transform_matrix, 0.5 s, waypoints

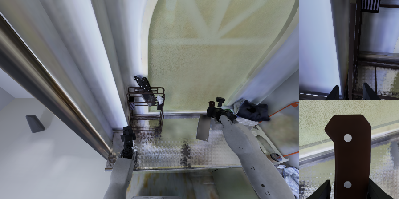R 621 -376 337, 75 -15 -65, -25 -97 -6, 37. L 564 223 187, 96 14 -26, 15 -99 0, 25. Base. Camera 158 60 938, 69 0 -72, 0 -100 0
right matrix: 0.614 -0.252 0.748 0.621 -0.208 -0.966 -0.155 -0.376 0.761 -0.060 -0.646 0.337; gripper: 0.037
left matrix: 0.257 0.145 0.956 0.564 0.034 -0.989 0.142 0.223 0.966 -0.004 -0.259 0.187; gripper: 0.025
base: 0.000 0.000 0.000

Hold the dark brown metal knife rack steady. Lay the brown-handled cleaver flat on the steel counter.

right matrix: 0.796 -0.309 0.520 0.589 -0.270 -0.951 -0.151 -0.489 0.541 -0.020 -0.840 0.192; gripper: 0.000
left matrix: 0.258 0.146 0.955 0.564 0.036 -0.989 0.141 0.223 0.966 -0.002 -0.260 0.187
base: 0.000 0.000 0.001
